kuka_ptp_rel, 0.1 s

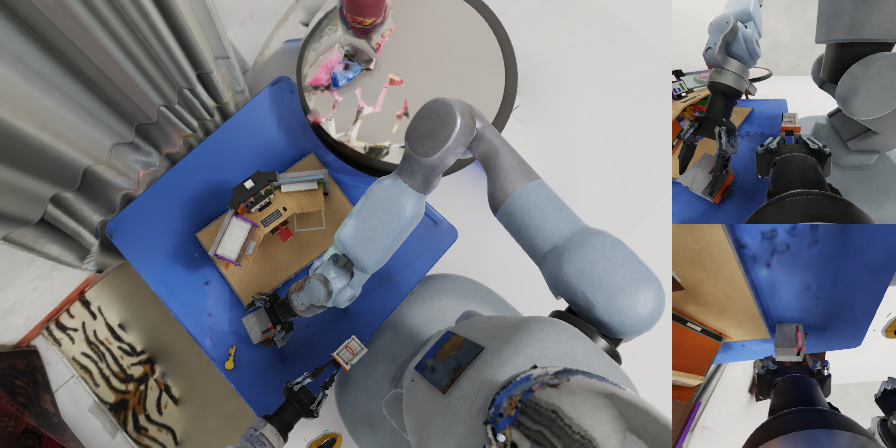R joints 12 77 -91 95 -99 10 -19, 367 212 75, 23 67 -71, -95 32 0, 80. L joints -7 -10 97 -107 -31 -31 29, 182 148 120, -5 -87 -49, -100 5 0, 21. Camera 267 52 1304, 10 -11 -99, -73 -69 0

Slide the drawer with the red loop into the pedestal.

R: PTP_REL {A1 -0.08, A2 0.09, A3 0.24, A4 -0.12, A5 -0.11, A6 0.47, A7 0.20}
R: GRIP(41.0)
L: GRIP(0.0)
